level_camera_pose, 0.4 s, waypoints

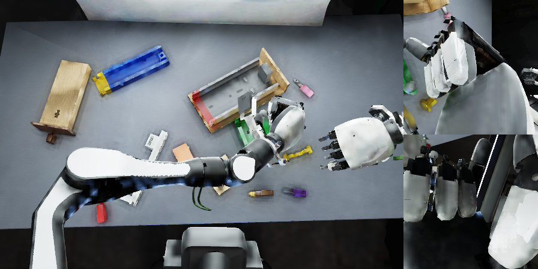R 305 737 159, 4 87 -49, 99 1 11, 33, tips 39 101 69, 40 44 76, 25 72 4, 39 72 -9, 55 69 -26. L 145 812 299, -9 95 29, 93 -2 37, 13, tips 31 -88 67, 31 -50 67, 17 -69 6, 32 -69 -7, 46 -70 -20. Camera 867, -2 96 29, 100 2 0
R576684290504587451599501511033t500500500i500500500m500500500r500500500l500500500 L536703325491595529593498537013t500500500i500500500m500500500r500500500l500500500

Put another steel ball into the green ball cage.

R576684290504587451599501511039 L537707325489594531594499535000
